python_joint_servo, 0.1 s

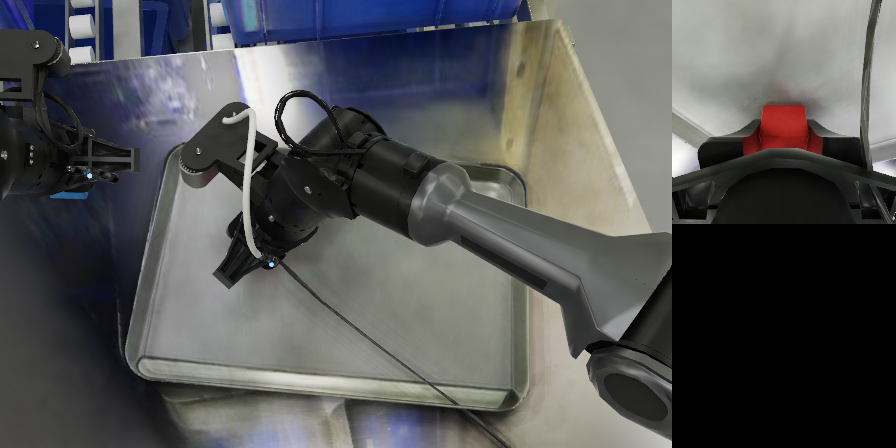R joints 43 135 -113 -1 49 -2, 419 64 28, 31 28 -91, -70 71 -3, 38. L joints -8 108 -76 1 28 -1, 477 233 99, 56 -8 -82, 17 99 1, 32. Camera 8 54 710, 51 -7 -86, -14 -99 0
right.servo_j([0.743, 2.352, -1.971, -0.021, 0.855, -0.040])
right.gripper.move(0.038)
left.servo_j([-0.138, 1.891, -1.329, 0.014, 0.495, -0.011])
left.gripper.move(0.032)

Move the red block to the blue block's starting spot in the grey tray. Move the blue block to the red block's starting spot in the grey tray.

right.servo_j([0.750, 2.353, -1.966, 0.011, 0.812, -0.052])
right.gripper.move(0.000)
left.servo_j([-0.140, 1.918, -1.319, 0.010, 0.484, -0.010])
left.gripper.move(0.000)
